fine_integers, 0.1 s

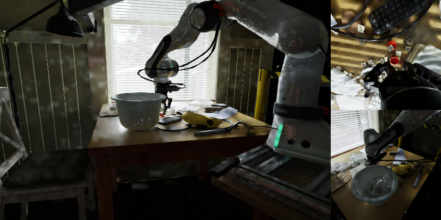R 723 -18 22, -1 0 -100, 30 95 -1, 43. Camera -257 727 322, 76 -61 -22, -62 -78 1
72272,-1803,2172,-4764,-30989,79,4279

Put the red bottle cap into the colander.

72395,-1877,2185,-4789,-30996,53,4202
